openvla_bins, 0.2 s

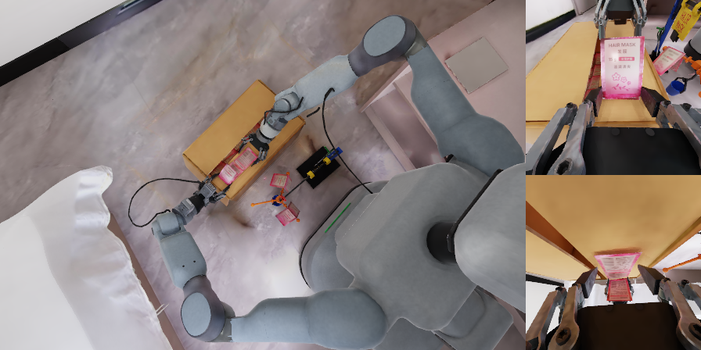R -70 -66 1070, -53 60 60, 70 71 -8, 74. L -151 14 1060, 58 -55 60, 72 69 -6, 59. Camera 1285, 0 -13 -99

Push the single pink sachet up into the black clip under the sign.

128 128 130 128 128 128 190 128 128 128 128 128 128 126
